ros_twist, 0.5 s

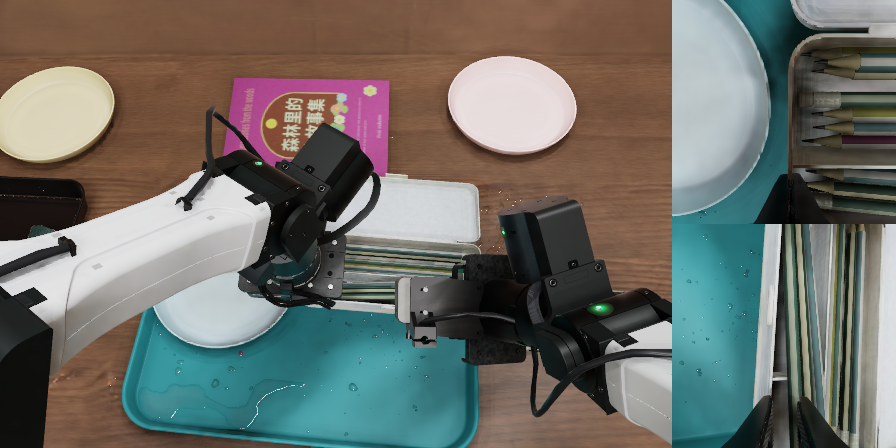R 282 -94 106, 43 45 -78, 88 -1 48, 13. L 312 61 91, 23 1 -97, -6 -100 -3, 2. Camera 1 -14 729, 52 5 -85, 4 -100 -4

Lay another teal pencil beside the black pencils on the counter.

right_twist: {linear: {x: 0.004, y: 0.003, z: -0.004}, angular: {x: 0.01, y: -0.01, z: 0.01}}
right_gripper: {position: 0.013}
left_twist: {linear: {x: 0.000, y: 0.000, z: 0.000}, angular: {x: 0.00, y: 0.00, z: 0.00}}
left_gripper: {position: 0.000}
